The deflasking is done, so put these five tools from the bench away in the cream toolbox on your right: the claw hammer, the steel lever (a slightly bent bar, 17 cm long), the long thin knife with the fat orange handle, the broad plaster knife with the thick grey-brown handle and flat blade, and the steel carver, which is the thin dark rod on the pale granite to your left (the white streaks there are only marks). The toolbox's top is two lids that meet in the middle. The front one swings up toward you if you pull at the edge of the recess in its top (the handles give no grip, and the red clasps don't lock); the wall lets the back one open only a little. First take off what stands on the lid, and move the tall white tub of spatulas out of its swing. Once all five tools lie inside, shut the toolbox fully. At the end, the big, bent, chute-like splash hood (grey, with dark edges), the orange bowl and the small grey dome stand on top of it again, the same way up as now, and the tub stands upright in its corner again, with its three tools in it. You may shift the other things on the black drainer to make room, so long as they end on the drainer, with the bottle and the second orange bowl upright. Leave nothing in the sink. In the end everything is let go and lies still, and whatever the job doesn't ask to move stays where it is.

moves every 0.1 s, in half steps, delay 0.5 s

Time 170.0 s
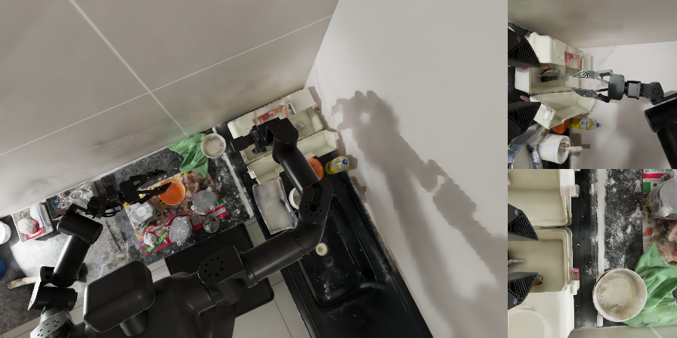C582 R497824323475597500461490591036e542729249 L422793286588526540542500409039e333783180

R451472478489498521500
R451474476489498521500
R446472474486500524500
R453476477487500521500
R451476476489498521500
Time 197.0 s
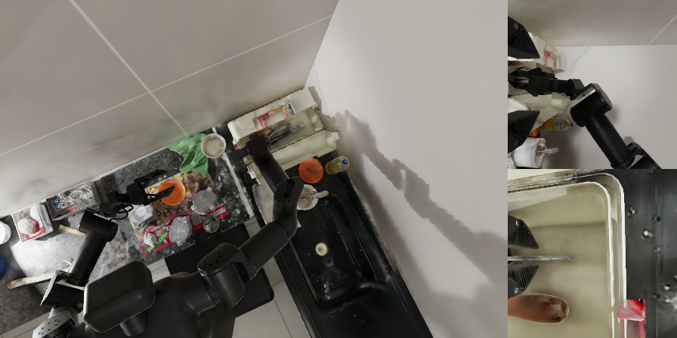C582 R511874334513597521459486590018e526759254 L422804286591500542542500409059e340787179

R497386492
R488394487502496505500
R480400485505492509500
R470422473509486515500
R459438464511480522500
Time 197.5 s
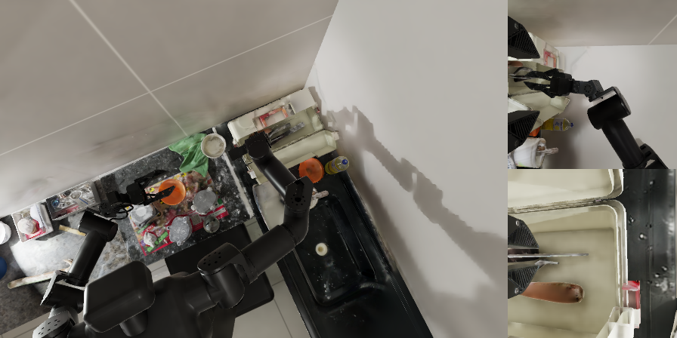C582 R511855332513597520459487590018e534748252 L422804286591500542542500409059e340787179

R456456454508476523507
R456466454510474523507
R475486466506484513506
R476492464505486515505
R456490460510480523500
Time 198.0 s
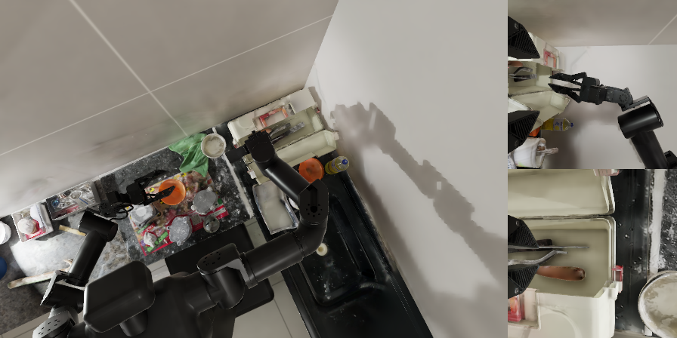C582 R505831327503597525455479587018e544730246 L422804286591500542542500409059e340787179

R454492449509476525505
R453496446509474525500e499464493
R454498449509474525500e496472498
R455500447507474525500
R456500450509476525505
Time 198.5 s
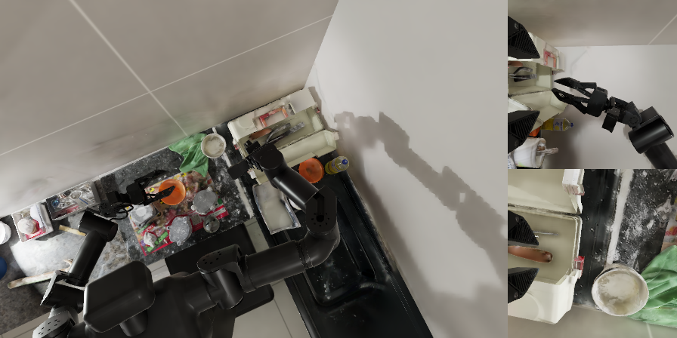C582 R494824319479593532445462575026e547715240 L422804286591500542542500409059e340787179

R457498452509478525500
R456498450508476527505
R452498453510476528500
R455500452509476525500
R451498450509476525500
